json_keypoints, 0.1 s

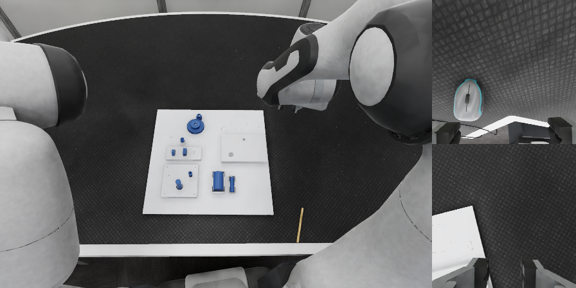R 489 -286 131, 2 -1 -100, -41 -91 1, 28. L 338 486 91, -59 -23 -78, 34 -94 1, 76. Camera -11 13 809, 51 -8 -86, -14 -99 0
{"right": {"points": [486.7, -284.1, 251.4, 498.6, -264.0, 131.3, 479.0, -307.7, 131.6]}, "left": {"points": [408.2, 513.2, 184.5, 354.3, 441.3, 91.7, 321.6, 531.1, 90.3]}}

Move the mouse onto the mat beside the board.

{"right": {"points": [470.3, -320.2, 266.6, 481.6, -299.0, 146.5, 461.6, -343.4, 146.6]}, "left": {"points": [402.2, 535.9, 169.3, 335.7, 467.1, 82.0, 310.1, 561.3, 81.9]}}
